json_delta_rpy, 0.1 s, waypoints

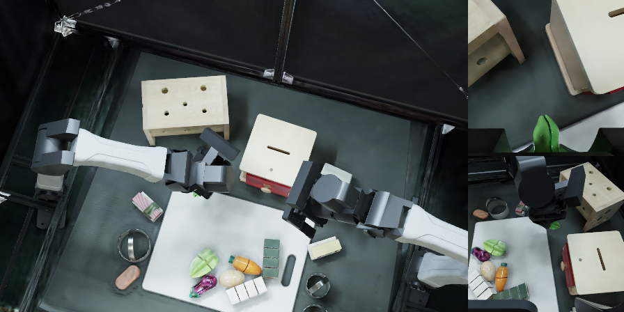R 50 -132 240, 12 72 -68, 99 -17 -1, 74. L 92 90 75, 44 -21 -87, -41 -91 1, 30. Camera -269 -69 1614, 28 7 -96, 24 -97 0

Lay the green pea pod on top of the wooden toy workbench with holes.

{"right": {"position": {"x": 0.0, "y": 0.0, "z": -0.1}}, "left": {"position": {"x": -0.4, "y": 4.0, "z": 18.1}, "rotation": {"roll": 0.2, "pitch": -1.0, "yaw": 0.1}, "grip": 0.39}}
